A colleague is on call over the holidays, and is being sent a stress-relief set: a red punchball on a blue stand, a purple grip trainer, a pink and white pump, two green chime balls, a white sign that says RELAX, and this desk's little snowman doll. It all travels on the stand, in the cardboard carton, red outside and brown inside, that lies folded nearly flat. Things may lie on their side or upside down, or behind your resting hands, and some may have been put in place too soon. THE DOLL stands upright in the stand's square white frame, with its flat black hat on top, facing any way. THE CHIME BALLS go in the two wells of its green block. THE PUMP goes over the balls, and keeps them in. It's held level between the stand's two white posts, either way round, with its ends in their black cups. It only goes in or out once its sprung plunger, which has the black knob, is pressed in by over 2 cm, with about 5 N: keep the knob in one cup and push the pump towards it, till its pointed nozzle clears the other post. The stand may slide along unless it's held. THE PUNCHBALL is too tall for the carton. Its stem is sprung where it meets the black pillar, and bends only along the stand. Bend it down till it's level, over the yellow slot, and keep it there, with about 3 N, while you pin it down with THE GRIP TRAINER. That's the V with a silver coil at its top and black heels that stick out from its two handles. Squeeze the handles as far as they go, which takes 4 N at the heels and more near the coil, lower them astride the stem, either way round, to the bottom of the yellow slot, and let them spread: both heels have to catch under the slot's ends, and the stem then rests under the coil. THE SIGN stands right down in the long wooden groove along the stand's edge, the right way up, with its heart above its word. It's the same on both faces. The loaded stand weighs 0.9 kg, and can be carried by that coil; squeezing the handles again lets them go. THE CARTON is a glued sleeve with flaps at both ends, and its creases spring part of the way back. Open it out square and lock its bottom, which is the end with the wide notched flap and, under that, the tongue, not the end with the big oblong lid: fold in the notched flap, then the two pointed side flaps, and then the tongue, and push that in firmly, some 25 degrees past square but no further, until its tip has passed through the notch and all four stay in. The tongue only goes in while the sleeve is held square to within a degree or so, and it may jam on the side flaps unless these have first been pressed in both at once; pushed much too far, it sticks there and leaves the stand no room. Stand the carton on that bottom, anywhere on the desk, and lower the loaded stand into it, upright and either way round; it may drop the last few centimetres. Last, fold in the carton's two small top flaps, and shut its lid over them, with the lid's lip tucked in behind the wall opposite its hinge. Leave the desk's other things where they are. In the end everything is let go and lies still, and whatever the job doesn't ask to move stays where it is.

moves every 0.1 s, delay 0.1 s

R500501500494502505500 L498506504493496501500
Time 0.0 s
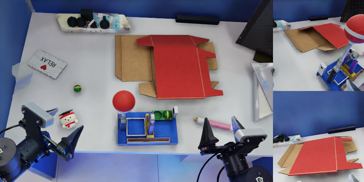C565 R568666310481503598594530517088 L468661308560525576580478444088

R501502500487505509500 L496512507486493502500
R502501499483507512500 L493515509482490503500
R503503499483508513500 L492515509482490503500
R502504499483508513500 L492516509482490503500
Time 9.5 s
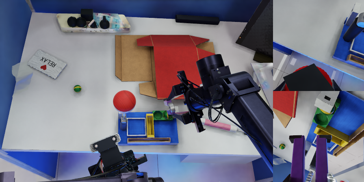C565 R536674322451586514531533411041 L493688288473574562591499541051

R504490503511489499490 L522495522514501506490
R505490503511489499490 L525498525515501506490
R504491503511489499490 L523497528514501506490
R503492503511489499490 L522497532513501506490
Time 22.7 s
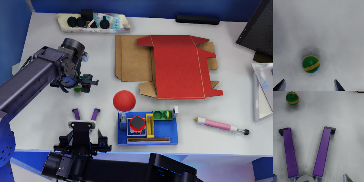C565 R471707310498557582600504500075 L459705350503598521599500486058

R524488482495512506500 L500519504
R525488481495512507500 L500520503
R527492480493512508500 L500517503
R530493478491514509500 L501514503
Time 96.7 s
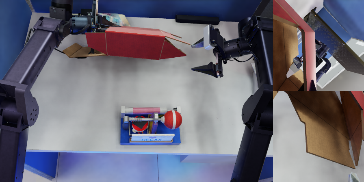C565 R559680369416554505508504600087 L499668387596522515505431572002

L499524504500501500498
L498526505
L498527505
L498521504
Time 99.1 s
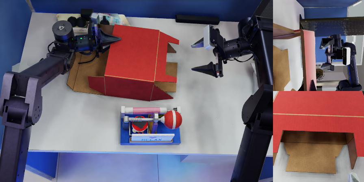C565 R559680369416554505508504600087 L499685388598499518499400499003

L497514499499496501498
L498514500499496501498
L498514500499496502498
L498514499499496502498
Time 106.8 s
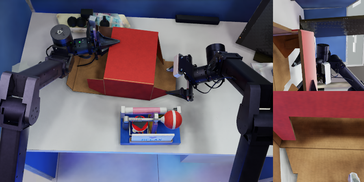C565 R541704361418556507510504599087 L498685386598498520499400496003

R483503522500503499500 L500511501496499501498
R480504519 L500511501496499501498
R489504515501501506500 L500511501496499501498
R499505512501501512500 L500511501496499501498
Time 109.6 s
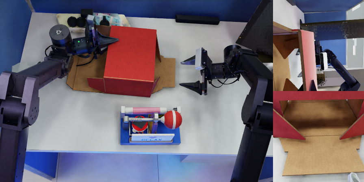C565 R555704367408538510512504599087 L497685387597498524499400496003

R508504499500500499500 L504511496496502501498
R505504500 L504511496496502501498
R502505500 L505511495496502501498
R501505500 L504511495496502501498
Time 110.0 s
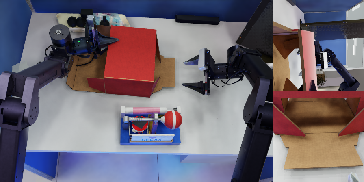C565 R557704367408538510512503599087 L497685387597498524499400496003

R501505500 L505511495496502501498
R500506500 L505511496496502501498
R500505500 L505511495496502501498
R501504500 L504511495496502501498
R501503500 L504511496496502501498
R500503500 L505512496496502501498
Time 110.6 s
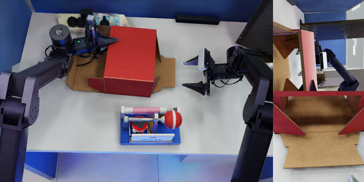C565 R557705367408539510512504599087 L497685387597498524499400496003

L505511495496502501498
L505511495496502501498
L504512496496502501498
L504511496496502501498
R499507505500499500500 L505511495496502501498
R497515510500497500500 L505511495496502501498
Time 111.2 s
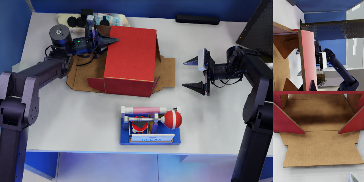C565 R557705367408539510512503599087 L497685387597498524499400496003

R496519511499496500500 L505511495496502501498
R496518511499496500500 L505511496496502501498
R489509507 L504511496496502501498
R482502502 L504511495496502501498
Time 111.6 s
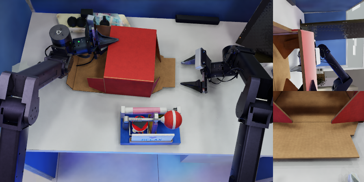C565 R557713372408539506509504600087 L497685387597498524499400496003

R481493502 L505511495496502501498
R484486502 L505511496496502501498
R489478502 L505511496496502501498
R491472502 L504511495496502501498
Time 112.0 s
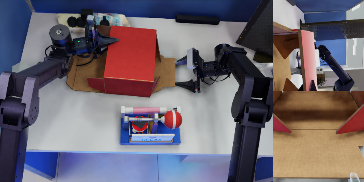C565 R550712372408540505507504600087 L497685387597498524499400496003

R488471502 L505511495496502501498
R484473502 L505511496496502501498
R481478502 L504511496496502501498
R481482502 L504511495496502501498
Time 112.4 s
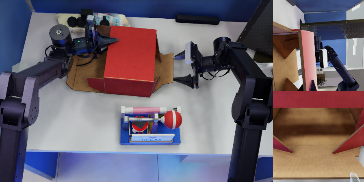C565 R547704373409542506508504600087 L497685387597498524499400496003

R480482501500500504500 L505511495496503501498
R484482500500499505500 L505512495496503501498
R484481500501499506500 L506512495496503501498
R483481500501499506500 L506511495496502501498
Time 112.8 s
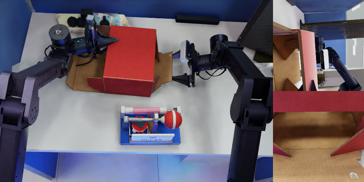C565 R544704373410544507510505599087 L497685387597498524499400496003

R481480500501499506500 L506511495496502501498
R481481500501498506500 L506512495496502501498
R482482500501498506500 L506512495496502501498
R483483500501498506500 L506511495496502501498
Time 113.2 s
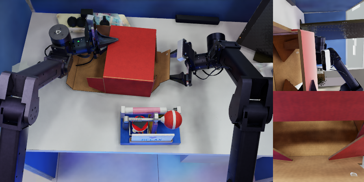C565 R540703373410543506510505599087 L497685387597498524499400496003

R486484500501499505500 L506511495496502501498
R489484499501499505500 L505511495496502501498
R491485499502498505500 L505512495496502501498
R492486499502498505500 L506512495496502501498
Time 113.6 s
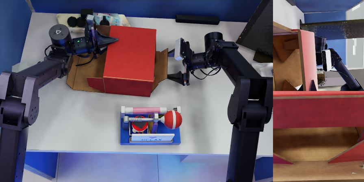C565 R539703373410543507510505599087 L497685387597498524499400496003

R492485499502498505500 L506511495496502501498
R491485499502498505500 L506512495496502501498
R492486499501498505500 L505512495496502501498
R494488499501499505500 L505512495496502501498
R496490498500499504500 L506511495496502501498
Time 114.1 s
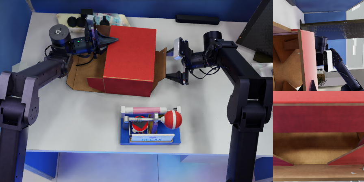C565 R537700373409541506508504600087 L497685387597498524499400496003

R499496499 L506511495496502501498
L506512495496502501498
R501502500 L506512495496502501498
R501502500 L505511495496502501498
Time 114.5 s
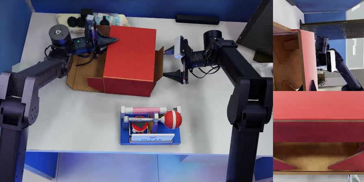C565 R537698373408539506508504600087 L497685387597498524499400496003

R501502500 L506511495496502501498
R501502500 L506512495496502501498
R501502500 L506512495496502501498
R501502500 L505511495496502501498
R501502501 L506511495496502501498
R501502501 L506512495496502501498
R501502501 L506512495496502501498
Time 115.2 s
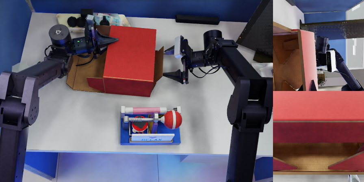C565 R537698373408539506508504600087 L497685387597498524499400496003

R501502500 L506512495496502501498
R501502501 L506511495496502501498
R501502501 L506511498496502501498
R501502500 L506512501496502501498
R492501501500500501500 L506512500496502501498
R483501502501500503500 L505511498496502501498
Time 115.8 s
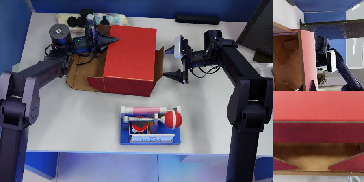C565 R537698373408539506508504600087 L497685388597498523499400496003

R478500501501500504500 L505511497496502501498
R478497501501499504500 L505512497496502501498
R481496502501499503500 L505512497496501501498
R483497501501499503500 L505511496496501501498
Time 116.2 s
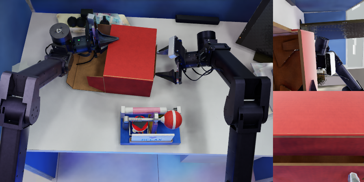C565 R530699374407535506508505600087 L497685388597498523499400496003

R483497501501499504500 L505511496496502501498
R482498501502499504500 L505512496496502501498
R478498500502499504500 L506512495496502501498
R476498499502498503500 L508511494496503501498
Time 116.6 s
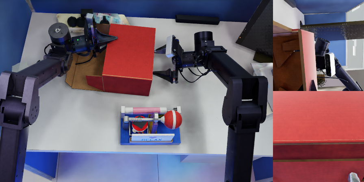C565 R527699375405530508509505599087 L496685389597498524499400496003

R474498499502498502500 L510511493496503501498
R474498498502498502500 L511511492496503501498
R478499498501498502500 L512512491496504501498
R481499497 L514511490496504501498
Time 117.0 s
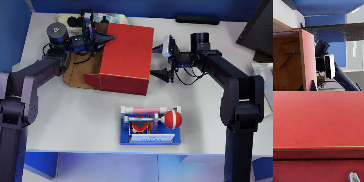C565 R524699376404527508510505599087 L495685390597498526499400496003

R498498495502497498500 L515511490496505501498
R514497493502497497500 L515511489496505501498
R524497492501498496500 L515511489496505501498
R534498495500499496500 L515512489496505501498
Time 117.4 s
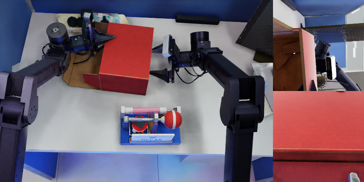C565 R526698374404529506508505600087 L495685390597498526499400496003

R537498497501500495500 L513512490496505501498
R535501496501500496500 L512511491496504501498
R524506496499500496500 L511511491496504501498
R519505496499500496500 L510512491496504501498
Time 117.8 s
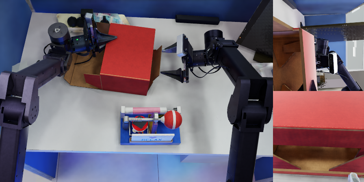C565 R537696374405532506507504600087 L496685390597498525499400496003

R519504497500500496500 L510511491496504501498
R519506498500500496500 L510511491496504501498
R517508498499501496500 L510512492496504501498
R517508498499501495500 L510511492496504501498
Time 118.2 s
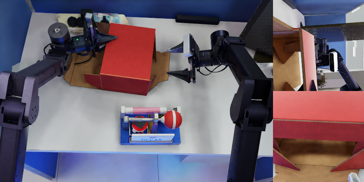C565 R542694373405532505506503600087 L496685390597498525499400496003

R514508499499501495500 L510511491496504501498
R513507498499500496500 L510512492496504501498
R512508498499500496500 L510511492496504501498
R513508498499501496500 L509511492496504501498
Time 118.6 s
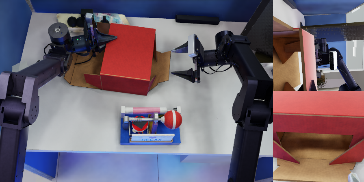C565 R546694373406534505506503600087 L496685390597498525499400496003

R512508498499501496500 L509511492496504501498
R509508499499500496500 L509511492496504501498
R506508499498500496500 L509511492496504501498
R505508498498500496500 L509512492496504501498
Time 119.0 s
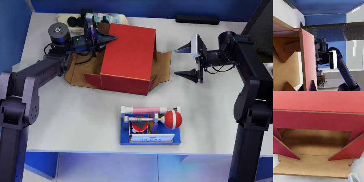C565 R548694373406534505507503600087 L496685390597498525499400496003

R505508498499500496500 L509511492496504501498
R505508499499500497500 L509511492496504501498
R505508499499501497500 L509511492496504501498
R504506499 L509511492496504501498
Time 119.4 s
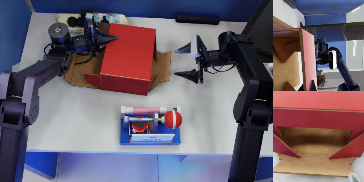C565 R548696372407536505506504600087 L496685390597498525499400496003

R502503500 L509512492496504501498
R501498501 L509511492496504501498
R501498500 L509511492496504501498
R501498500 L509511492496504501498
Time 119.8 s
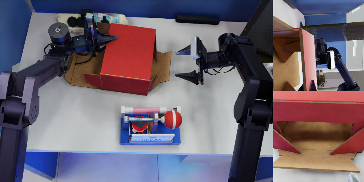C565 R549697372407537505507504600087 L496685390597498525499400496003

L509511492496504501498
L509511492496504501498
L509511492496504501498
L509511492496504501498
R501512501500502499500 L509512494496504501498
R503523502500504498500 L510512497496504501498
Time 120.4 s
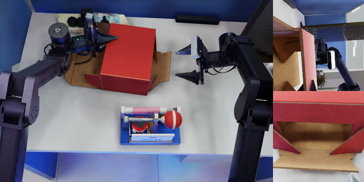C565 R549697372407537506508504600087 L496685390597498525499400497003

R496520504500504498500 L509512500496503501498
R488509506500503499500 L508513501496503501498
R481497506 L507513502496502501498
R476493504 L507513502496502501498
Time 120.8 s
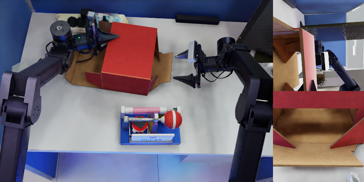C565 R548703373409539510513504599087 L497685391597498523499400497003

R476491503 L506513499496502501498
R471490502 L506514497496502501498
R474493501501497502500 L507513496496502501498
R472496499501497502500 L509513495496502501498
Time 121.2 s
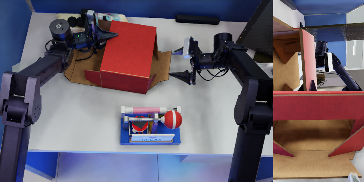C565 R544700375409540513516505599087 L497685393597498523499400496003

R472499499501497501500 L510513495496502501498
R471501499501496500500 L510513495496502501498
R476507498501497498500 L510514495496502501498
R481513498500498497500 L510513495496502501498
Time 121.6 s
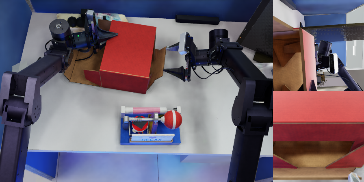C565 R539695376407535513515504599087 L496685393597498524499400496003

R482514498499498498500 L510513495496502501498
R484513498 L510513494496502501498
R485513498497499499500 L510514494496502501498
R485513497497499500500 L510513495496502501498
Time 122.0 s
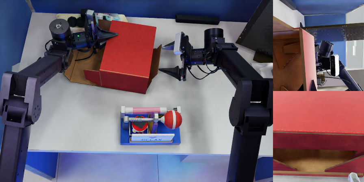C565 R535695376407535512514501599087 L496685393597498524499400496003

R487510497 L510513495496502501498
R492503499 L510513495496502501498
R493502499 L510514494496502501498
R493502499 L510513494496502501498
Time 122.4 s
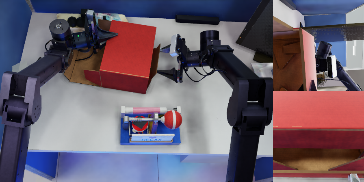C565 R533698375408537512514504599087 L496685393597498524499400496003

R493502499 L510513495496502501498
R493502499 L510513495496502501498
R494501498 L510514494496502501498
R495499498 L510513494496502501498
R496499498 L510513495496502501498
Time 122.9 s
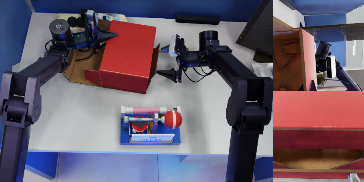C565 R532699376408536512514503599087 L496685393597498524499400496003

R497499498 L510514495496502501498
R498499498 L510513494496502501498
R499499499 L510513494496502501498
R499498499 L510513495496502501498
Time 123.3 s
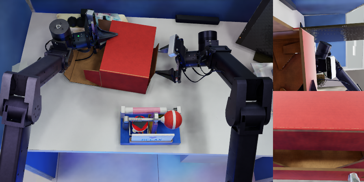C565 R531699376407536511513503599087 L496685393597498524499400496003

R499498499 L510513495496502502498
L510513494496502502498
L509514494496502501498
L510514494496502501498
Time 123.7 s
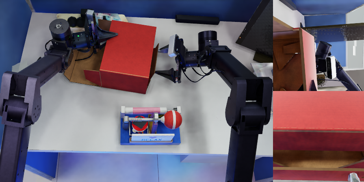C565 R531699375407536511513504599087 L496685393597498524499400496003

L510513494496502501498
R492500502500501501500 L510513494496502501498
R484500505 L510513494496502501498
R482501505501501502500 L510513494495503501498
